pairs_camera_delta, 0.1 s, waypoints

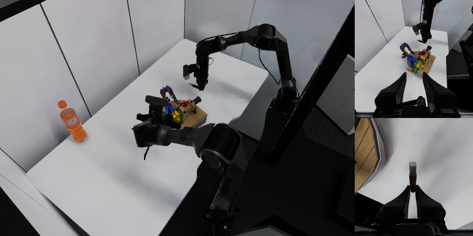R 119 -155 1220, 3 66 75, 1 -75 66, 11. L -51 -7 936, 22 -25 94, 96 22 -17, 39. Camera 937, 0 -62 -78

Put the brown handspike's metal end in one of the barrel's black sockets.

R: position x=-27 y=-13 z=-18 rotation rx=+10.3 ry=-20.7 rz=-23.3 grip=-11 | L: position x=+0 y=+0 z=+1 rotation rx=+0.1 ry=+0.0 rz=+0.1 grip=+1
